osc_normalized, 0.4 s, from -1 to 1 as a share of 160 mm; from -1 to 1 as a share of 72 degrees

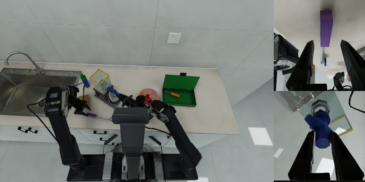R 388 103 140, 56 83 1, -69 46 55, 20. L 297 324 55, -9 -37 -92, 97 -23 0, 40. Camera -95 -14 981, 52 -1 -85, 0 -100 1

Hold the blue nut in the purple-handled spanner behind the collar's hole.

[-0.007, -0.001, -0.002, 0.000, 0.000, 0.000, 1.00, 0.002, 0.003, -0.120, 0.003, -0.010, 0.012, 0.25]
